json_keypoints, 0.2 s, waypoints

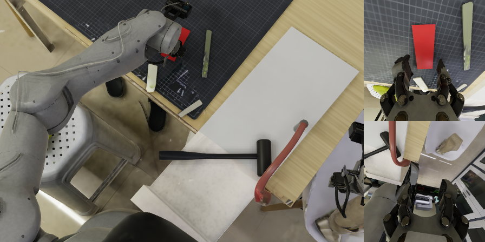R 471 -240 250, 0 -1 -100, 34 -94 1, 69. L 568 325 22, 24 4 -97, 17 -99 0, 63. Camera 205 15 1218, 17 13 -98, 60 -80 0
{"right": {"points": [470.6, -238.9, 370.2, 455.5, -198.1, 249.8, 486.2, -282.1, 250.7]}, "left": {"points": [539.0, 320.9, 138.3, 575.0, 284.5, 22.1, 561.3, 366.5, 21.9]}}

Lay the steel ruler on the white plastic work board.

{"right": {"points": [469.6, -237.7, 368.5, 454.1, -196.6, 248.1, 485.1, -281.2, 248.9]}, "left": {"points": [538.6, 321.4, 136.7, 574.5, 284.1, 20.5, 560.3, 367.3, 20.1]}}
